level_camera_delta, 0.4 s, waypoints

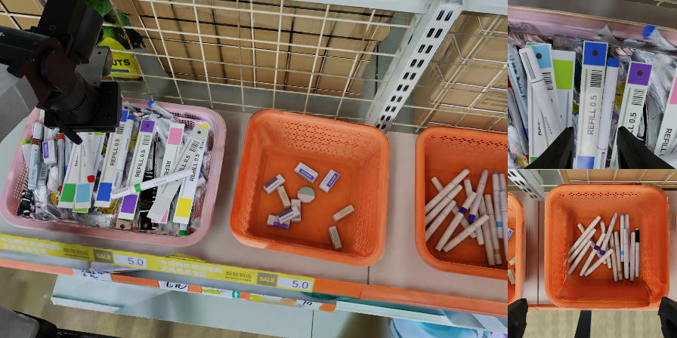R 365 505 172, 5 89 46, 99 1 -12, 90. L -241 632 336, 1 98 21, 100 -1 1, 29. Camera 803, 0 93 37, 100 0 0

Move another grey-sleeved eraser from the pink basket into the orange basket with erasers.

R500500500 L407505489494482503499
